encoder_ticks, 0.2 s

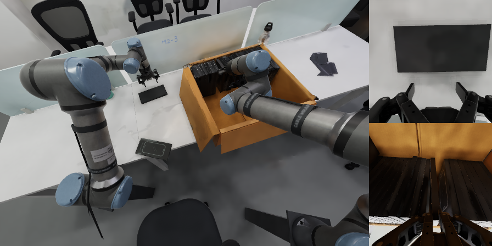R joints -48 -124 -90 -11 80 186, 726 -56 191, 62 34 -71, -51 86 -4, 12. L joints -82 -131 -81 -59 90 155, 721 437 29, -1 0 -100, -53 85 0, 88. Camera 71 -2 761, 44 16 -88, 18 -98 -9
1505,635,1022,1919,2958,4168,12,1114,560,1131,1379,3071,3814,88

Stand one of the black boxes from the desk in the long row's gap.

1505,651,1032,1892,2958,4168,27,1114,560,1131,1379,3071,3814,88
